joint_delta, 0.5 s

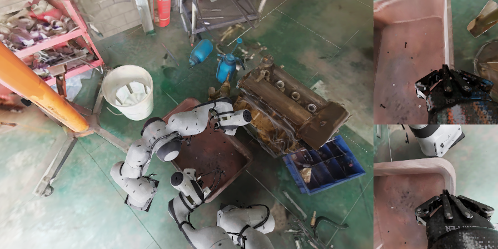R joints 21 -37 61 -159 27 115 -4, 76 -46 139, 0 -35 -94, -83 52 -20, 5. L joints -21 33 -24 -95 36 110 62, 533 -43 142, 12 38 -91, 83 -54 -11, 5. Camera -4 0 1355, 36 12 -93, 31 -95 0

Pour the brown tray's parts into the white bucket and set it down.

R555404406608325233397495 L633259482368297548555495
